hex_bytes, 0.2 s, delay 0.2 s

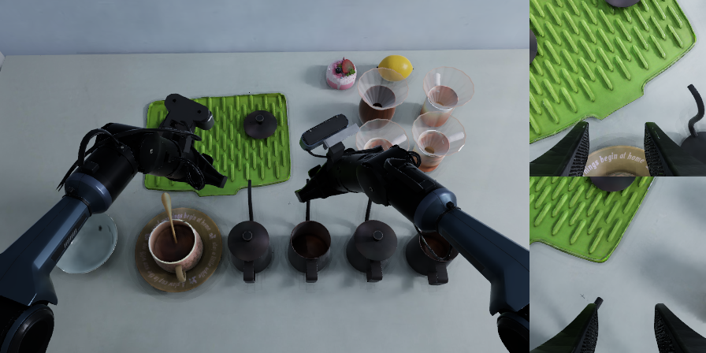R 76 736 372, -28 85 46, 86 1 51, 39. L -150 708 376, 20 91 36, 88 0 -48, 40. Camera 862, -4 90 44, 100 4 0

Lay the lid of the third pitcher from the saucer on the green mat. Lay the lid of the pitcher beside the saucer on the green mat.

6B48227757F97AD80C9937639397F07BF8038979A4
